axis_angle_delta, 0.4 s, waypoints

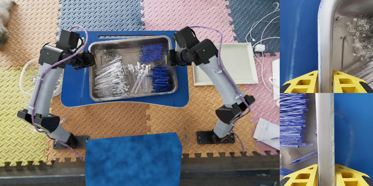R 354 -150 34, 25 32 -91, 5 -95 -32, 14. L 364 226 36, 27 -31 -91, 9 -93 35, 12. Camera -1 -11 833, 25 2 -97, -3 -100 -3

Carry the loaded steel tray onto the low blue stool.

right position: -0.8 0.0 2.3; rotation: -0.50 0.63 0.60 0.8; gripper: 0.0
left position: -0.6 0.0 2.4; rotation: -0.66 0.75 -0.04 0.7; gripper: 0.0
